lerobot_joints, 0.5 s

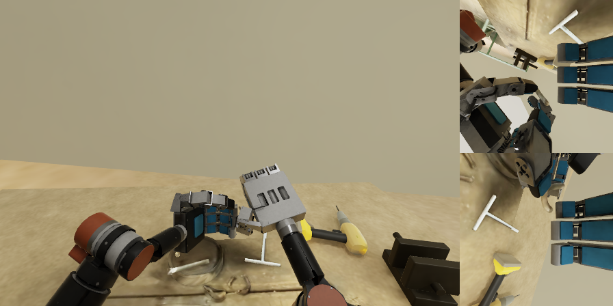R joints 147 -106 20 64 -66 -52 -98, 629 -58 187, 54 -3 -84, -80 28 -53, 11, tips -98 -68 134, -91 -99 128, -58 -101 111, -32 -116 106. L joints -129 -104 -62 86 10 -60 66, 637 -14 184, -16 -98 11, 59 -18 -79, 23, tips -100 69 133, -92 105 129, -65 118 126, -37 129 117. Torso joints 515. Base. Camera 113 0 547, 94 0 -35, 0 -100 0
{"right_j1.pos": 147.4, "right_j2.pos": -106.1, "right_j3.pos": 20.2, "right_j4.pos": 63.9, "right_j5.pos": -66.2, "right_j6.pos": -52.2, "right_j7.pos": -97.8, "right_grip.pos": 8, "right_thumb_x.pos": -98.1, "right_thumb_y.pos": -68.0, "right_thumb_z.pos": 134.3, "right_index_x.pos": -91.3, "right_index_y.pos": -99.4, "right_index_z.pos": 128.0, "right_middle_x.pos": -57.6, "right_middle_y.pos": -101.2, "right_middle_z.pos": 111.3, "right_ring_x.pos": -32.3, "right_ring_y.pos": -115.9, "right_ring_z.pos": 106.1, "left_j1.pos": -129.3, "left_j2.pos": -104.3, "left_j3.pos": -62.3, "left_j4.pos": 85.8, "left_j5.pos": 10.1, "left_j6.pos": -59.7, "left_j7.pos": 66.4, "left_grip.pos": 16, "left_thumb_x.pos": -99.6, "left_thumb_y.pos": 69.1, "left_thumb_z.pos": 133.2, "left_index_x.pos": -92.5, "left_index_y.pos": 104.6, "left_index_z.pos": 129.0, "left_middle_x.pos": -64.9, "left_middle_y.pos": 117.5, "left_middle_z.pos": 125.5, "left_ring_x.pos": -36.9, "left_ring_y.pos": 128.6, "left_ring_z.pos": 116.9, "t1.pos": 514.6, "forward.pos": 0.0, "left.pos": 0.0, "turn_left.pos": 0.0}

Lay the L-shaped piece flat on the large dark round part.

{"right_j1.pos": 147.4, "right_j2.pos": -106.1, "right_j3.pos": 20.2, "right_j4.pos": 63.9, "right_j5.pos": -66.2, "right_j6.pos": -52.2, "right_j7.pos": -97.8, "right_grip.pos": 7, "right_thumb_x.pos": -98.7, "right_thumb_y.pos": -67.3, "right_thumb_z.pos": 134.7, "right_index_x.pos": -91.8, "right_index_y.pos": -100.2, "right_index_z.pos": 128.6, "right_middle_x.pos": -57.8, "right_middle_y.pos": -101.5, "right_middle_z.pos": 111.7, "right_ring_x.pos": -32.6, "right_ring_y.pos": -116.5, "right_ring_z.pos": 106.8, "left_j1.pos": -131.1, "left_j2.pos": -108.7, "left_j3.pos": -63.0, "left_j4.pos": 78.6, "left_j5.pos": 10.4, "left_j6.pos": -57.8, "left_j7.pos": 66.0, "left_grip.pos": 17, "left_thumb_x.pos": -99.3, "left_thumb_y.pos": 69.5, "left_thumb_z.pos": 132.9, "left_index_x.pos": -92.2, "left_index_y.pos": 104.3, "left_index_z.pos": 128.7, "left_middle_x.pos": -64.8, "left_middle_y.pos": 117.4, "left_middle_z.pos": 125.4, "left_ring_x.pos": -36.9, "left_ring_y.pos": 128.7, "left_ring_z.pos": 117.0, "t1.pos": 514.6, "forward.pos": 0.0, "left.pos": 0.0, "turn_left.pos": -0.1}
